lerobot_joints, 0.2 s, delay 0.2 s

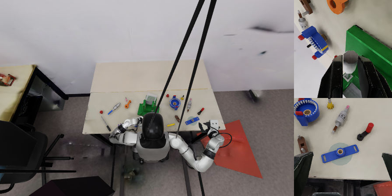R joints 54 -49 -87 -21 55 52 57, 128 -376 211, 81 9 -58, 11 -99 0, 82. L joints -15 48 -23 -42 55 -32 -51, 207 14 86, 38 -68 -62, 12 70 -70, 15. Camera -179 24 1119, 49 2 -87, 1 -100 -1
{"right_j1.pos": 53.6, "right_j2.pos": -48.8, "right_j3.pos": -87.0, "right_j4.pos": -20.5, "right_j5.pos": 55.5, "right_j6.pos": 51.5, "right_j7.pos": 56.7, "right_grip.pos": 100, "left_j1.pos": -15.3, "left_j2.pos": 48.1, "left_j3.pos": -22.9, "left_j4.pos": -41.5, "left_j5.pos": 55.5, "left_j6.pos": -32.1, "left_j7.pos": -50.7, "left_grip.pos": 19}

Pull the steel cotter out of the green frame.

{"right_j1.pos": 53.6, "right_j2.pos": -48.8, "right_j3.pos": -87.0, "right_j4.pos": -20.5, "right_j5.pos": 55.5, "right_j6.pos": 51.5, "right_j7.pos": 56.7, "right_grip.pos": 100, "left_j1.pos": -11.2, "left_j2.pos": 49.2, "left_j3.pos": -21.7, "left_j4.pos": -45.8, "left_j5.pos": 56.3, "left_j6.pos": -31.9, "left_j7.pos": -50.8, "left_grip.pos": 0}
